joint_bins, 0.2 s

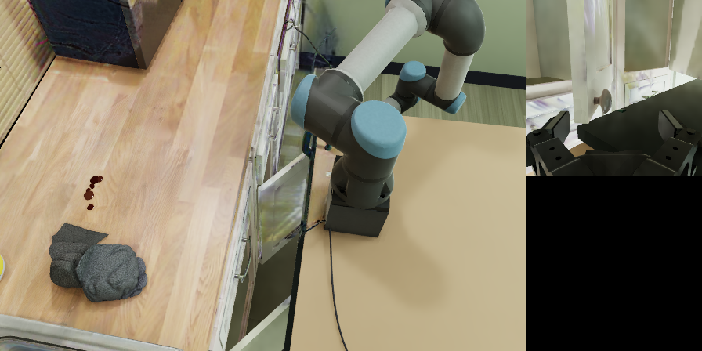R joints -300 -8 78 -72 -78 0, 1 -364 -249, 67 74 -3, -74 67 0, 85. Camera 136 656 959, 9 -55 -83, -99 -16 0

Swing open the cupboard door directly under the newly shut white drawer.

128 129 122 133 128 128 254
